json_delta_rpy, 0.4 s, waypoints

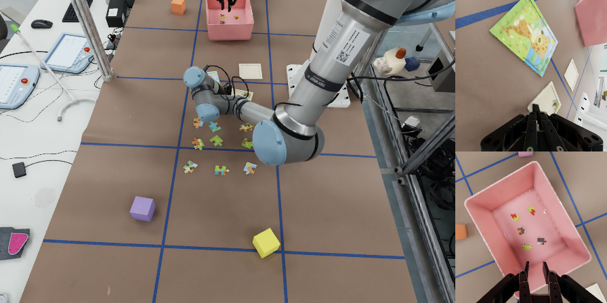R 437 -387 145, 0 0 -100, -91 42 0, 35. L 408 142 19, -40 -42 -82, -56 -59 58, 4. Camera 397 1098 1017, 0 -57 -82, -100 -3 2

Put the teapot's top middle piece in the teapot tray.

{"right": {"position": {"x": 20.3, "y": -92.4, "z": -95.3}, "rotation": {"roll": 0.1, "pitch": 0.0, "yaw": 20.2}}, "left": {"position": {"x": -0.4, "y": 2.5, "z": -2.4}, "rotation": {"roll": 0.6, "pitch": 0.0, "yaw": 0.4}}}
